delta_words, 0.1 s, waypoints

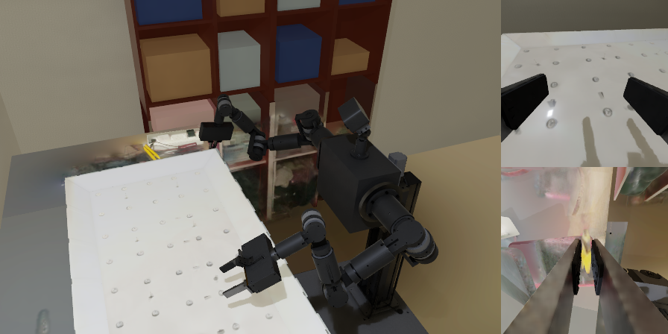R -195 1187 1889, -24 97 10, 92 19 36, 10. L -70 1007 880, -84 52 -13, -16 -1 99, 86. Base. Head -17 40. Camera 1241, 0 56 83, 100 0 0

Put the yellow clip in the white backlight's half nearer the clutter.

R left 4 up 19 near 5 close 10 L right 0 B500500500
